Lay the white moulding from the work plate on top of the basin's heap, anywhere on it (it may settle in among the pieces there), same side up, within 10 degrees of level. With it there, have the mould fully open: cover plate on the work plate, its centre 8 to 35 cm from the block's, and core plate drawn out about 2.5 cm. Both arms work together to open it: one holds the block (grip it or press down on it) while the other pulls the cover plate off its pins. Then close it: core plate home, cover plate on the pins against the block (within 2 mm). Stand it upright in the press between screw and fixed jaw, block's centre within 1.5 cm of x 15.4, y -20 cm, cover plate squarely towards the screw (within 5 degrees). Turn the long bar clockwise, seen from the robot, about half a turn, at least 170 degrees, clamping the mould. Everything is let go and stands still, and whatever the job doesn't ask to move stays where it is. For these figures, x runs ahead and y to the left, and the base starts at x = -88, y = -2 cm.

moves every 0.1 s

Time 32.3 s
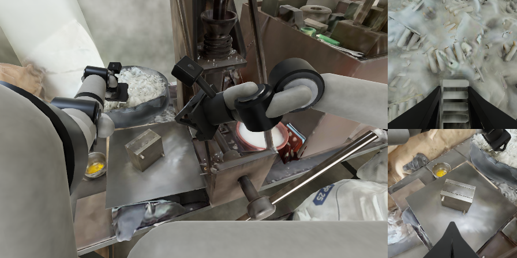C546 R490573327425557532539500592000e605545289 L424620412502575566600500496030e452555303

L500495503
L501495502
L505496502
L504495503
L503495503
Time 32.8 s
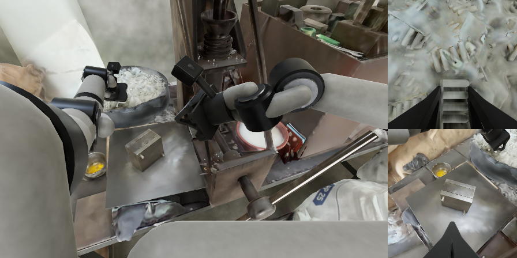C546 R490573327425557532539500592000e605545289 L423620412501575567600501497030e452555303

L502495503
L504495503
L504495503
L505495503
L505495503
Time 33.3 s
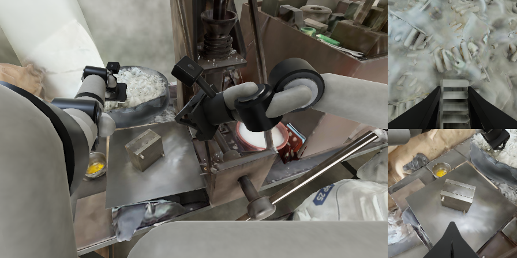C546 R490573327425557532539500592000e605545289 L422620412501575567600501498030e452555304

L504495503501501499515
L504495502501501499515
L504495502501501499511
L500494503
L497492504
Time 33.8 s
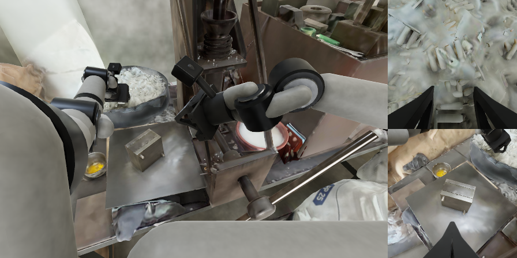C546 R490573327425557532539500592000e605545289 L423621412502575566600500497044e451555303

L501492504
L505494504
L504482506504500500500
L504483501504499499500
L499476496506497500500
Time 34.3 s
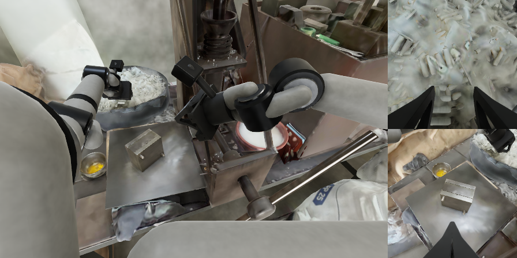C546 R490573327425557532539500592000e605545289 L427617413503572570600499497044e446558299

L499470484510495501500
L509466474513495501500e453530452
L515480466510497500500e464528454
L514494466507498501500
L513498470506498501500
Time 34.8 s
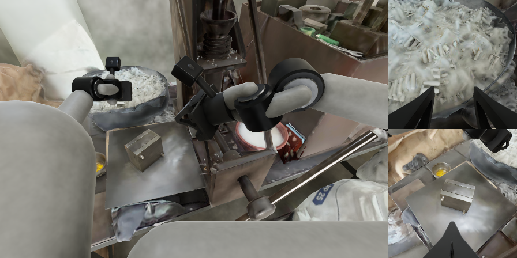C546 R490573327425557532539500592000e605545289 L434607399498559581600500503044e430572279

L511496481505499500500
L507493486504499500500e502520484
L507490488505499500500e506523485
L512492488504499500500
L512500488502500500500
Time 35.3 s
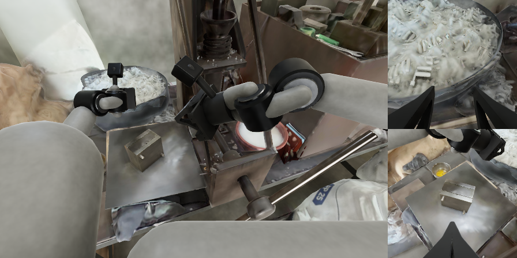C546 R490573327425557532539500592000e605545289 L438606391496554584600500504044e430581270

L507496491e510518491
L504492495503500500500e514519493
L507492497503500499500
L511496496
L507494496502500499500
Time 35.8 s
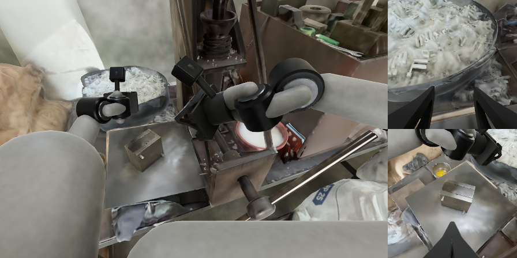C546 R490573327425557532539500592000e605545289 L441606387496552585600500505044e433588266

L505492496503500500500e516516495
L502492498e519517497
L505495501
L506495503
L503493503
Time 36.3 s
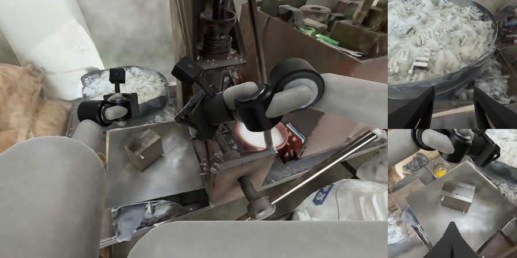C546 R490573327425557532539500592000e605545289 L441606386494551586600501506044e438592265

L503493503
L503493503
L503493503
L503493503
L502494503
L501495502
L500496501
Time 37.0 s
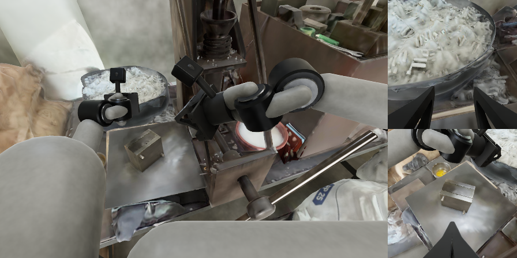C546 R490573327425557532539500592000e605545289 L441605386495551586600500505044e438592265

L500496501
L500496501
L500497501
L501497501
L501497501
L500496501
L500496501
L500496501
L500497501
L500497501
L500497501
L501497501
L501497501
L500498501
L500498501
L500498501
R491504501499502499500 L499496492500504500460
R482509502499504498500 L498494484499508500460
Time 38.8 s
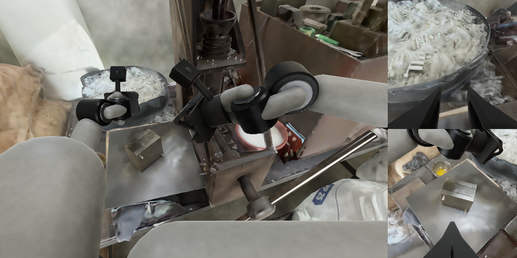C546 R488576326425558532541503591000e601539290 L442603385499550587600500501019e437592263

R473510505500506498500 L495495475498511501471e488500477
R470506512503508497500e418372505 L496500470496513501492e487500473
R471507515505508496500e415401502 L498501473497512501500
R473513521505508495500e414431501 L498500473497512501500
R472514523504507495500e424463503 L498498470497513501500
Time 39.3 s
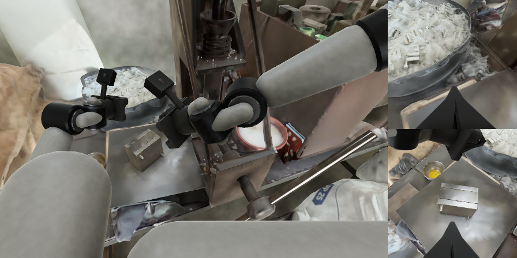C546 R476583331432561541553501585000e573502294 L441599372517552583598501479000e429589252

R473511513502504497500 L498499473497511501500
R479518512500503497500 L500501473496512501500
R486522521498505498500 L500499471496514501500
R489520523498506499500 L497498474497512501500
R489522519498505499500e472510506 L501500475498512500500
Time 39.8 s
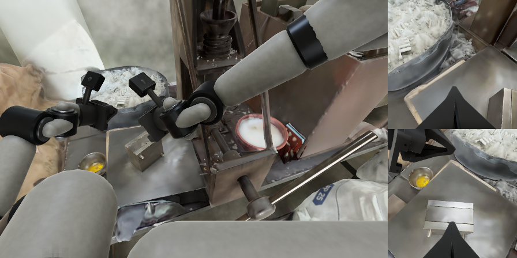C546 R466591341438563546560500580000e556504298 L439596360533556576591501459000e422583241

R488523518498504498500e471510505 L504502474497513500500
R488519518499503498500 L502502475497512501500e492487479
R491510510 L503503485498507500500
R494511506498501500500 L506509491499505500500
R494511508498502499500 L509511493500506499500
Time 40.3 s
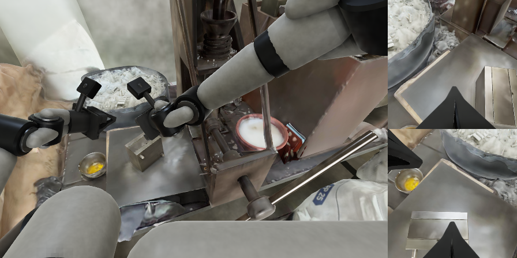C546 R463598349442565549564499577000e547509299 L441597352544558569584500446000e420580234

R495511509498502499500e487507502 L508511493500506499500
R495509506498502500500e488505500 L504509495500505500500e496492494
R496508504 L503508496500504500500e495491496
R496505506 L501508496
R497507505499501500500 L501506497499502500500
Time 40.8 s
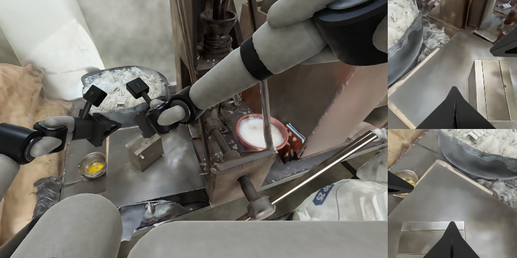C546 R460600353443565550566499575000e543511300 L444601350549558565580500440000e419578231

R498508504 L502505497500503500500
R498508503499501499500 L502505497500503500500
R500507501 L500506497
R501505499 L498503499
R502504499 L498501500e497494499
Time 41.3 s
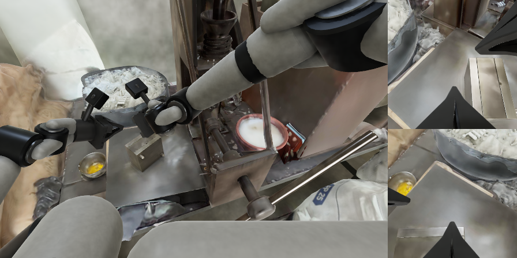C546 R459602354444565550566499575000e541513300 L446602349552557563577500437000e419578231

R502504499 L498501500e497494499
R502504499 L498501500
R502504499 L496501501
R502503499 L496500502
R501502500 L496500502
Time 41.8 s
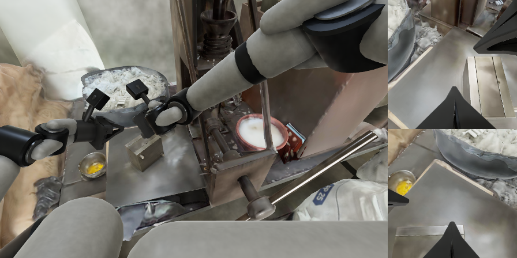C546 R460602354444566550566500575000e541514301 L446603348553558562577499436000e418577231

L497500501
L497500501
L497500502
L497500502
L496499502
L496499502
L497500501
L497500501
L497500501
L497500501
L497500501
L497499501
L498499501
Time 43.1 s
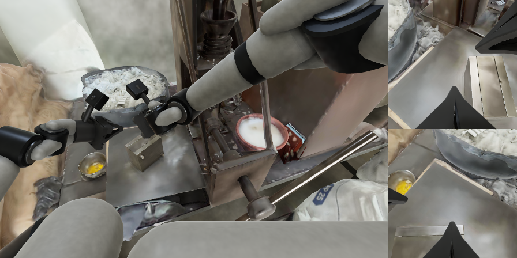C546 R460603354444566550567500575000e542514300 L445603348552558563577500437000e418577230

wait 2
B497498500
B493496500
B489494501
B486493500
B484493500
B484493500
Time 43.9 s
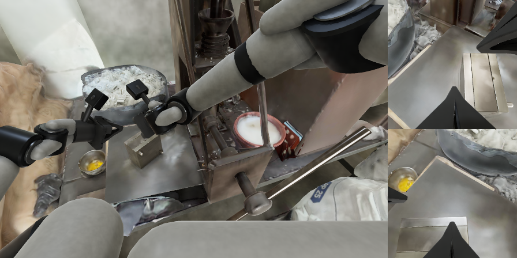C545 R459600356445566551568500574000e540511301 L444600351553558562576500436000e415573233

B484493500
B484493500
B485493500
B489495500
B493496500
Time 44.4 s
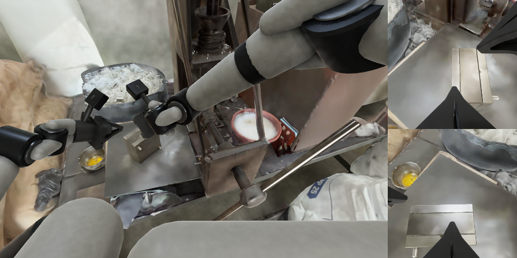C546 R462602356446566551568500573000e542513300 L447602350553558562576500435000e417576233

hold
hold
hold
hold
R498505502
R495510504
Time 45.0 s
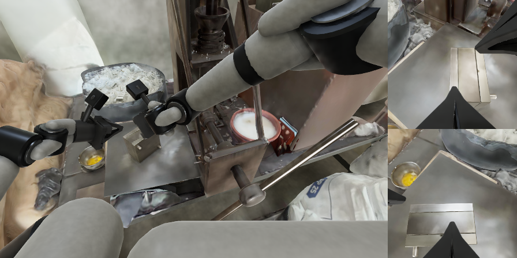C546 R461603357446566552569500572000e541514301 L447602351553558562576500435000e417576233

R494515505
R492517504500500500500
R495515501 L502506502
R499510497 L504512503
R501507497 L505520503499501499500
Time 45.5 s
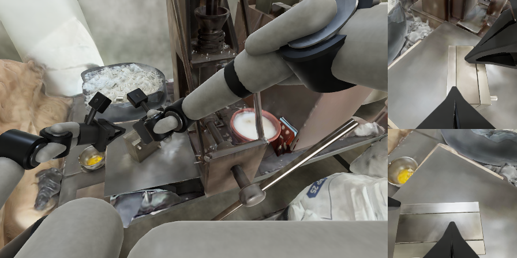C546 R460610358446567551569500572000e539520302 L448606351554557561576498435000e417575234

R502506499 L503520505e494491506
R503507498 L499516502e495492503
R505510496 L499512497
R507513494 L499514494
R510516493 L498516493
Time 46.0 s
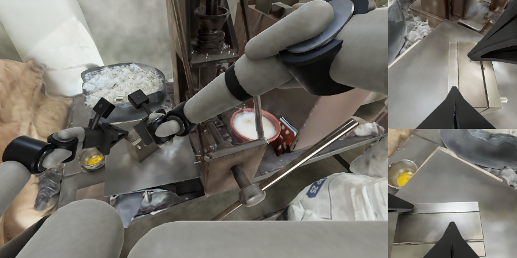C546 R460611358445564553569500572000e539521302 L448610353555555563575501434000e415574235

R509516493 L497518494
R508515491497500497500 L495520494496500500500
R508515491497500497500 L491520496496500500500
R507515491497499497500e505507503 L487520498495499501500
R507515491496499497500 L486519499494499501500
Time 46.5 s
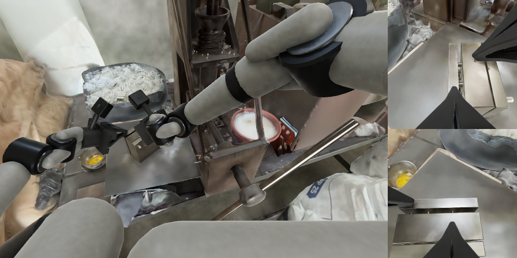C546 R460611359445563554569499572000e539522302 L447610355556553563574502433000e415573236

R507516490496500498500 L487520498494499501500
R508516490496500497500 L488519497495498501500
R507515490496499497500 L489519497495498502500
R507515489496499497500 L487519498495498502500
R508515490496499497500 L486519499495498502500
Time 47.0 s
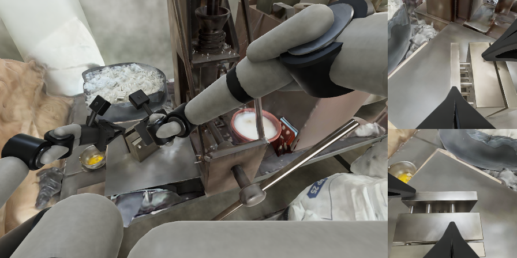C546 R460611359445563555570499572000e540522303 L445610357557553563574502433000e414572238

R507515490496499497500 L488519496495498501500
R507516490496499497500 L491519494495498501500
R507515490496499497500 L492519493495498501500
R507515490496499497500 L492519493495498501500
R507515490496499497500 L492519493495498501500
R507515490496499497500 L492519493495498501500
R507515490496499497500 L492519493495498501500
R508515490496499497500 L492519493495498501500
R507515490496499497500 L492519493495498501500
R507515490496499497500 L493513493495498501530
R507515490496499497500 L495507493495498501530
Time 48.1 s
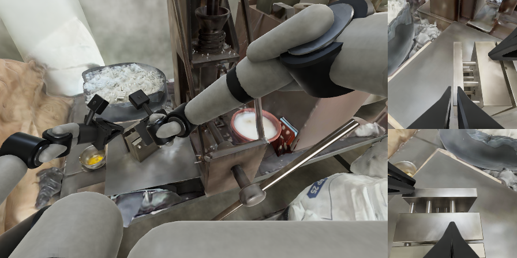C546 R460611359445563554570499572000e540522303 L442610358555554563575502434016e414571239

R507515490496499497500 L502501495494499502524
R507515490497499497500 L510495499495501501505
R508515490496499497500 L512500502496502501500
R507515490496499497500 L509505505497502501500
R508515490497499497500 L504508504
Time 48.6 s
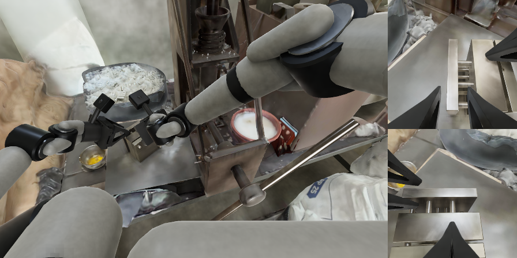C546 R460611359445563554570499572000e540522303 L445612358555560559574498433030e412569242

R507515490496499497500 L499507503
R507515490496499497500 L499505502
R508515490497500497500 L497504503
R507515490496499497500 L495501505
R507515490496499497500 L496499504
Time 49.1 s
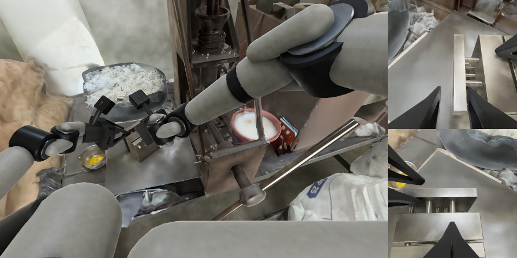C546 R460611359445563555570499572000e540522303 L444614359554560559575498434030e412568244

R507515490496499497500 L497499503
R507515490496499497500 L496500504
R507515490496499497500 L496500504
R507515490496499497500 L495499503
R507515490496499497500 L496499502
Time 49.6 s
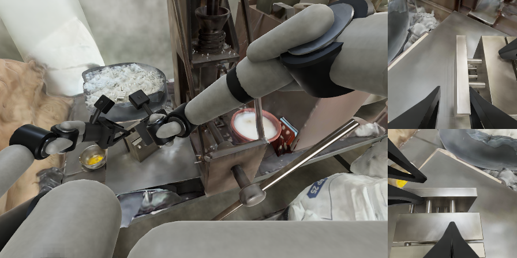C546 R460611359445563555570499572000e540522303 L444615360555560558574497433031e412568245

R507515490496499497500 L496499502
R507515490496499497500 L496499502
R507515490496499497500 L496499502
R507515490496499497500 L496499501
R507515490496499497500 L496499501
R507515490496499497500 L496499501
R507515490496499497500 L496499501
R507515490496499497500 L496500501
R507515490496499497500 L495500503
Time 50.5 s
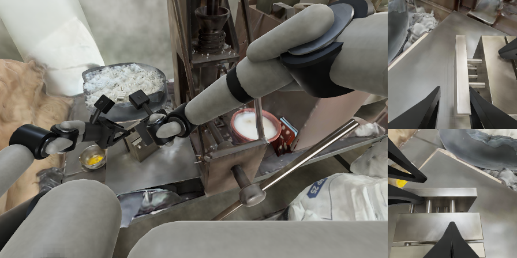C546 R460611359445563554570499572000e540522303 L444615360555560558574497433031e412567245

R507515490496499497500 L493500505
R507515490496499497500 L493499505
R507515490496499497500 L496499502
R507515490496499497500 L497500501
R507515490496499497500 L497500501
R507515490497499497500 L497499501
R507515490496499497500 L497500501
R507515490496499497500 L497499501
R507515490496499497500 L497500501
R507515490496499497500 L498493500
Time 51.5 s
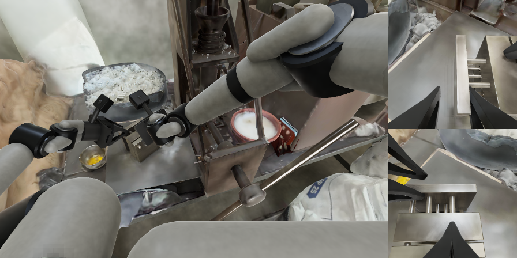C546 R460611359445563554570499572000e540522303 L443615361555560558574497433031e412567245

R507515490496499497500 L498487498
R508515490497500497500 L499483488502500499470
R508515490497500497500 L501483478504501498470
R507515490496499497500 L499495468505501496484
R507515491496499497500 L507511457503504492500
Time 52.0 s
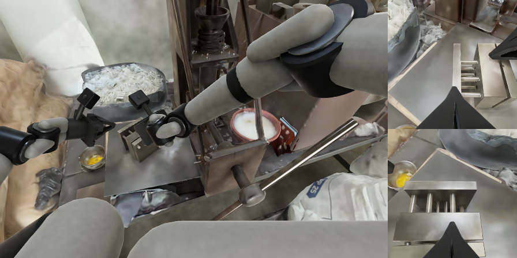C546 R460611358445563554570499572000e540522303 L439605354555554564574503433000e415572235

R508515491497499497500 L507519462500503492500
R508515491497499497500 L511521471502502493500
R507515491496499497500 L517522478507502493500e523524474
R507515490496499497500 L516521481505502493500e522523479
R507515491497499497500 L516525482502501493500
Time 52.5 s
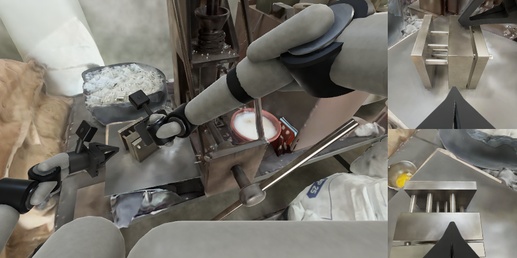C546 R460611358445563554570499572000e540522303 L443617341561544566574499432000e424583221

R507515491497499497500 L515518489505501495500
R507515491497499497500 L514519490505501495500
R507515490496499497500 L509520490502500495500e516514492
R507515491496499497500 L506514497e514514497
R507515490497499497500 L509509501
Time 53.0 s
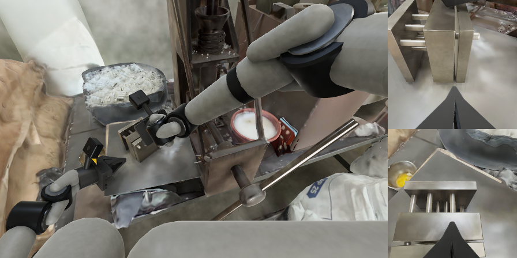C546 R460611358445563554570499572000e540522303 L447625338563537568573499432000e430588217

R507515490497499497500 L508505503
R507515490496499497500 L507504502502501499500
R507515490496499497500 L506506501
R507515491497499497500 L506506501e508508502
R507515490497499497500 L505505503e509509502
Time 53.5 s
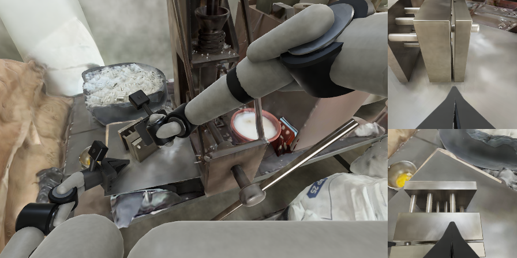C546 R460611358445563554570499572000e540522303 L448628339564536568573501432000e431590218

R507515491496499497500 L506504502501500498500
R507515490496499497500 L506502500
R507515490497499497500 L506500500
R507515491497499497500 L505499500
R507515490496499497500 L505498500
R507515490496499497500 L505499500
R507515491497499497500 L505499500
R507515490497499497500 L504498500
R507515490496499497500 L504498500
R507515490496499497500 L505499500
R507515491497499497500 L505499500
R507515491497499497500 L504498500
R507515491496499497500 L504498500
R507515491497499497500 L504499500
R507515490497499497500 L505499500
R507515491497499497500 L505498500
R507515490496499497500 L505498500
R507515490496499497500 L505498500
R507515491497499497500 L505498500
R507515491497499497500 L505498500
R507515490496499497500 L504499499
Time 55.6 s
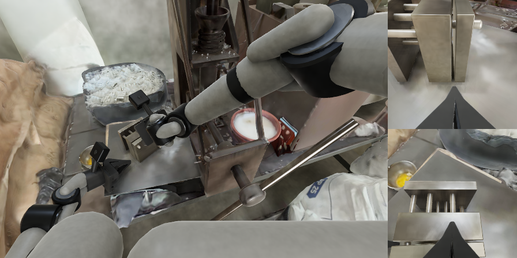C546 R460611358445563554570499572000e540522303 L449630339564535569574500432000e433591219

R507515490496499497500 L503499499
R507515491497499497500 L502499500
R507515491497499497500 L502500500
R507515490496499497500 L502500500
R507515490496499497500 L502499500
R507515490497499497500 L502499500
R507515491497499497500
R507515491496499497500 L492497511499501500526
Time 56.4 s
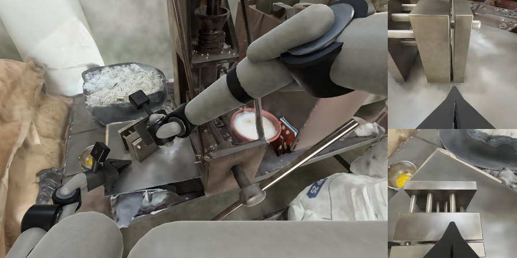C546 R460611358445563554570499572000e540522303 L449630339564535568573499432003e432591220

R507515490496499497500 L483496522498501501526
R507515491497499497500 L475494530499500502520
R507515490497499497500 L478492530
R507515491497499497500 L482495525499501500500
R507515491496499497500 L489496515
